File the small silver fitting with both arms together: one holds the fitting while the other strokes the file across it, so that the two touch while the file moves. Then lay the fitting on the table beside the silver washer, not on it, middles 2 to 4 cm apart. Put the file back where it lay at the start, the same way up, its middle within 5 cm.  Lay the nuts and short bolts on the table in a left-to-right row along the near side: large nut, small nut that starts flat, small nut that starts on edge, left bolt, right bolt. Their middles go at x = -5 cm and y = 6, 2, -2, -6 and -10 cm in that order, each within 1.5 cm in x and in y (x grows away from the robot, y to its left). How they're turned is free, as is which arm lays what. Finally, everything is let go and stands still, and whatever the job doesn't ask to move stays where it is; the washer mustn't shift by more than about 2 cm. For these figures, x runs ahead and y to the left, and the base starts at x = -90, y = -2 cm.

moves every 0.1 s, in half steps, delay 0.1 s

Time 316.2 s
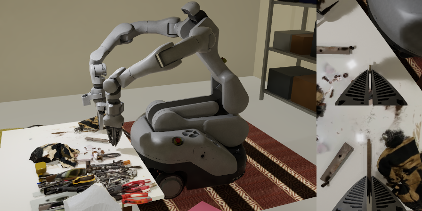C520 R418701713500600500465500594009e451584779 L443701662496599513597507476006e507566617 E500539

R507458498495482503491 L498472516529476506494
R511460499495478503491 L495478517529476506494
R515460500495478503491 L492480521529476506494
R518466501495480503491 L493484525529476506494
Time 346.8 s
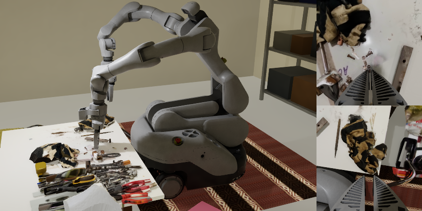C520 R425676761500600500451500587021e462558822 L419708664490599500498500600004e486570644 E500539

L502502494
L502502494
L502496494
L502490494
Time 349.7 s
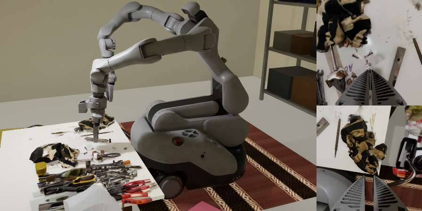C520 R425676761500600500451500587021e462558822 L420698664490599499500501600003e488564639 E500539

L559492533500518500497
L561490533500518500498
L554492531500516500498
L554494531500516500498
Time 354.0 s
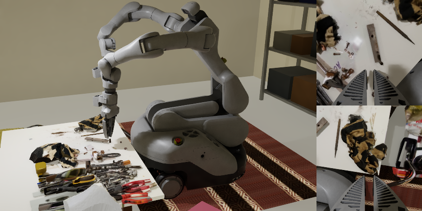C520 R425676761500600500451500587021e462558822 L433695671492600501549503587018e490558637 E500539

L445502473499514498500
L452504477499512498500
L467504485498508499500
L474510491498508499500
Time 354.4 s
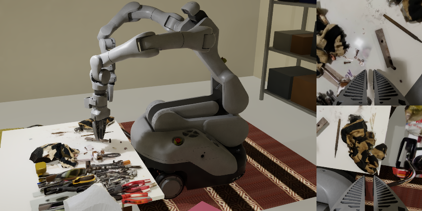C520 R425676761500600500451500587021e462558822 L423696665494600500557503582018e486559645 E500539

L479516494500508500500
L482516497500506500500
L484512498500506500500e491504526
L486510498
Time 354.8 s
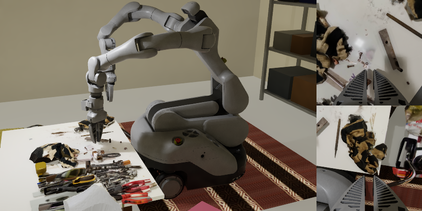C520 R425676761500600500451500587021e462558822 L420699663495600500561503579018e484561650 E500539

L481502501499504502500
L486504498
L490508499500504500500
L490508497
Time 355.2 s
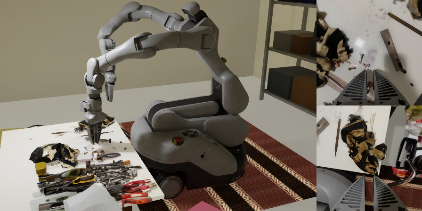C520 R425676761500600500451500587021e462558822 L417700662495600499563504578018e483562653 E500539

L490506499
L494504500
hold
hold
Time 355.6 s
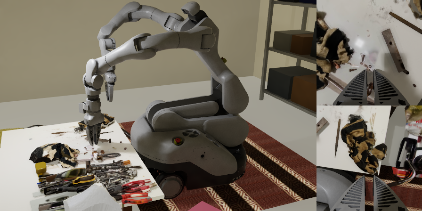C520 R425676761500600500451500587021e462558822 L416701662495600499563503577018e482563655 E500539

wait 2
L495508505499502502500
L490518508
L490522508
L494524509
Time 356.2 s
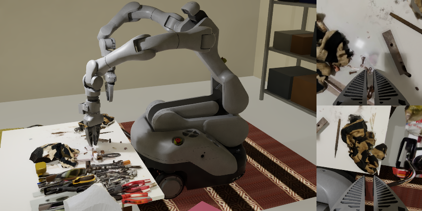C520 R425676761500600500451500587021e462558822 L415704663494600499564504577018e482565656 E500539

L496520505
L499514504
L499510502
L502508501
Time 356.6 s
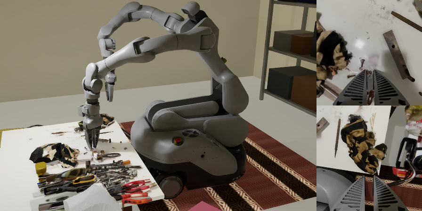C520 R425676761500600500451500587021e462558822 L414707664494600499564504577018e481568659 E500539

L502506501
L500504500
L500504500500500500492
L498504499500500500492
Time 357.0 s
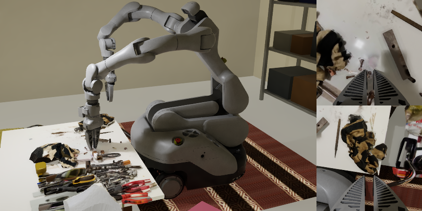C520 R425676761500600500451500587021e462558822 L414708664495600500564504577017e481569659 E500539

L499502498500500500492
hold
L499500498500500500492
L499500498498500501493
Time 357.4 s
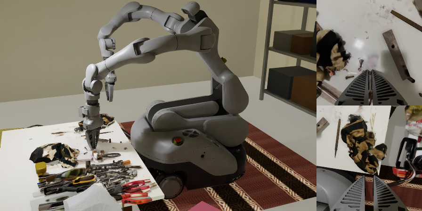C520 R425676761500600500451500587021e462558822 L414708664495600500564503577007e481569659 E500539

L501500498498500499493
hold
hold
L500494500
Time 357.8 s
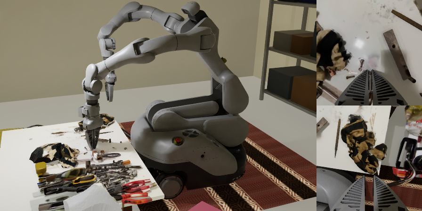C520 R425676761500600500451500587021e462558822 L414708664495600499564504577007e481569660 E500539

L500486500
L500472500e505478481
L500462500e506472477
L503458497
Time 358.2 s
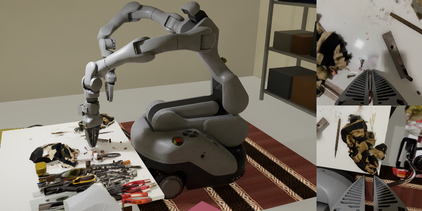C520 R425676761500600500451500587021e462558822 L414705664495600499564504577007e481567659 E500539

L501454498
L498470501
L498488501
L501496504
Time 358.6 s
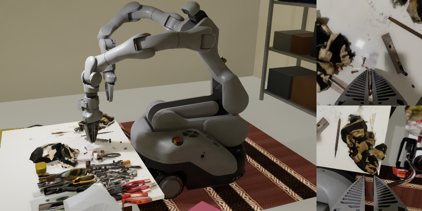C520 R425676761500600500451500587021e462558822 L414699663495600499564504577007e482563656 E500539

L501498504
L501498504
L501498504
L501498504
L501498504
L501498502
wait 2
L529496508500504500494
L558494516501506498494
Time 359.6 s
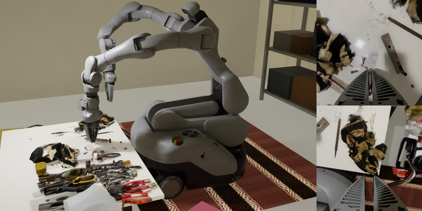C520 R425676761500600500451500587021e462558822 L414698664495600499564504577007e482562656 E500539

L544494506
L545494504501504498494
L559494512500506500494
L571492513501506498494
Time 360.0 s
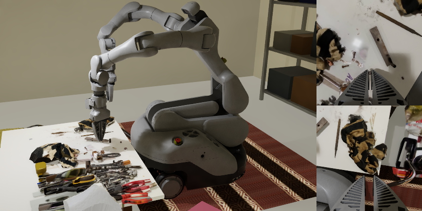C520 R425676761500600500451500587021e462558822 L425697667496600500567503574007e485558647 E500539

L570494511501506498494
L569496513501508498494
L571496513499508498494e518482474
L563508513499506498494e513488483
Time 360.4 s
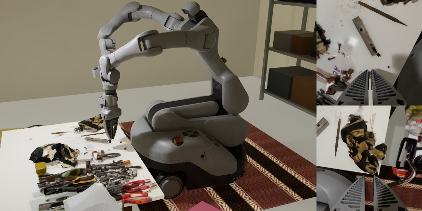C520 R425676761500600500451500587021e462558822 L440697670498600500571502571007e490556638 E500539

L549518511501506498494
L543522510
L539520509501504498494
L525514507
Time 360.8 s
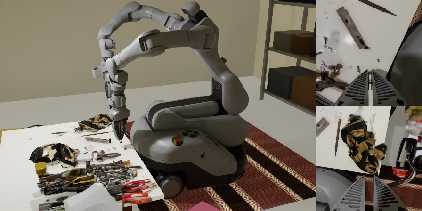C520 R425676761500600500451500587021e462558822 L450699672499600500573501568007e492555635 E500539

L512518503
L504522501
L502524499e494506509
L499520498e494502509
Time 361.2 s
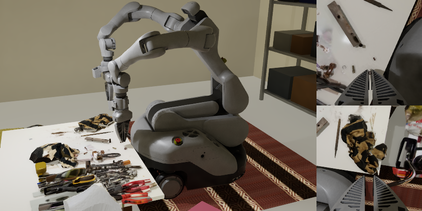C520 R425676761500600500451500587021e462558822 L453703673500600500574500567007e491557635 E500539

L496512501
L496510501
L498514499
L499514498
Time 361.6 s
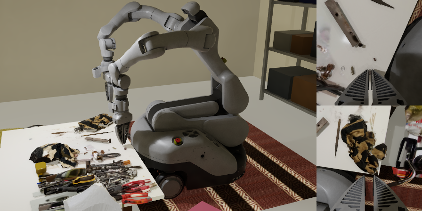C520 R425676761500600500451500587021e462558822 L452705673500600500574500567007e491558636 E500539

L499512498
L499510498
L499506498500500500515
L499504498500500500515
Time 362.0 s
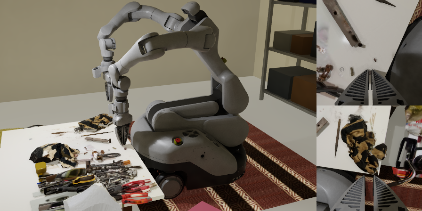C520 R425676761500600500451500587021e462558822 L452707673500600500574500567008e490559636 E500539

L499504498499500502512
L499504498
hold
hold
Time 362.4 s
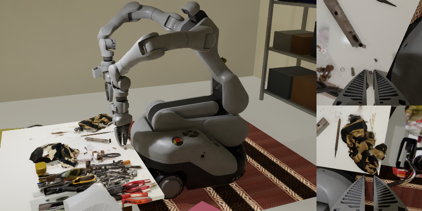C520 R425676761500600500451500587021e462558822 L452707673499600500574501567019e490559636 E500539

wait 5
L500492500
L500486500
L485454496
L471426494
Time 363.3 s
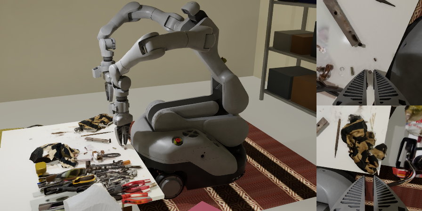C520 R425676761500600500451500587021e462558822 L452705673499600500574500567019e491558636 E500539

L445440489499504504500
L428466483498504506500
L424480481498504506500
L447486490
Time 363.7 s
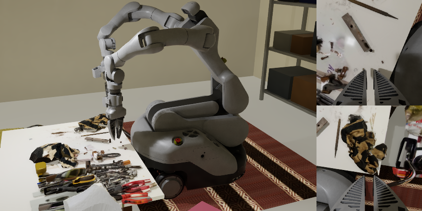C520 R425676761500600500451500587021e462558822 L442696670498600500576502565019e490553638 E500539

L446492492501504504500
L433496486500506506500
L422496483498506506500
L447498490
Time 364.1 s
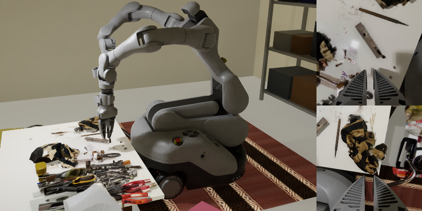C520 R425676761500600500451500587021e462558822 L430695667494600500578505563019e488553643 E500539

L448500492499502504500
L437502487498504506500
L433502488500504506500
L448502492501504504500
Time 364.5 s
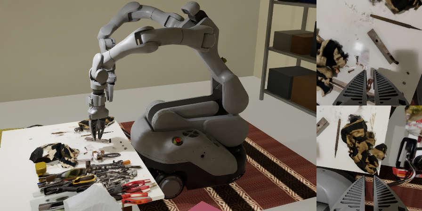C520 R425676761500600500451500587021e462558822 L418695665491600499579507561019e485555649 E500539

L462510494
L470516496499502502500
L474516495499502502500e494526507
L480512497499502502500e497522503
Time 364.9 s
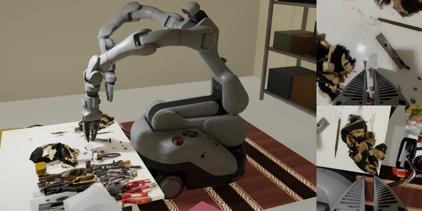C520 R425676761500600500451500587021e462558822 L412697664490599499580509559019e483558653 E500539

L491514495
L489510495499502502500
L488508497
L488506497
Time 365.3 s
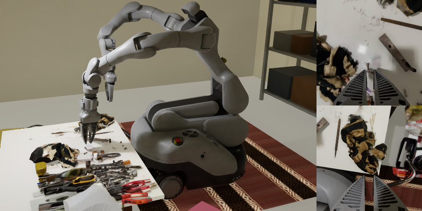C520 R425676761500600500451500587021e462558822 L408699663488599499581510558019e483562654 E500539

L488506497
L488506497
L492504498
hold
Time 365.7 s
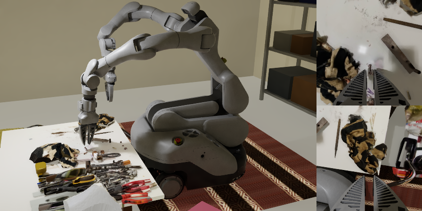C520 R425676762500600500451500587021e462558822 L406701663488599499581510558019e482564655 E500539

hold
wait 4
L496508507
L492518512
L494524515
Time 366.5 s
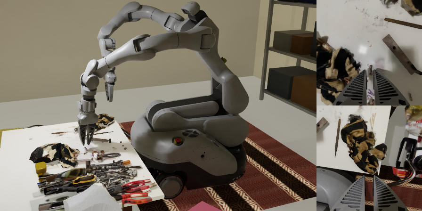C520 R425676762500600500451500587021e462558822 L405702663488599499581510558019e481565657 E500539

L494524515
L497520510
L498516506
L499510502
